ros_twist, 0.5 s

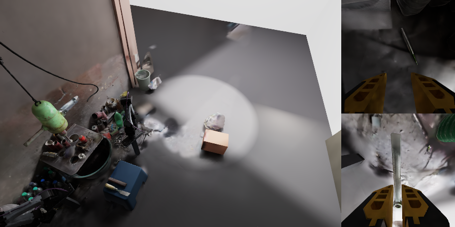R 158 -499 -163, -5 3 -100, 79 -61 -6, 11. L 53 527 -243, 27 -3 -96, 40 -91 14, 43. Camera -842 3 1418, 43 -46 -78, -74 -68 0

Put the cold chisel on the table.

right_twist: {linear: {x: 0.002, y: 0.050, z: 0.033}, angular: {x: 0.00, y: 0.01, z: 0.24}}
right_gripper: {position: 0.000}
left_twist: {linear: {x: 0.019, y: 0.005, z: -0.039}, angular: {x: -0.09, y: -0.17, z: 0.17}}
left_gripper: {position: 0.042}
